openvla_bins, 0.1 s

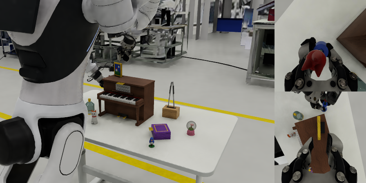R -82 -173 1390, -34 71 62, 73 -21 64, 31. L -161 -10 1567, 62 69 37, 23 30 -93, 22. Camera 565, 0 -95 -31

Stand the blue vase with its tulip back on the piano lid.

133 129 124 128 130 128 84 129 122 127 128 129 127 18
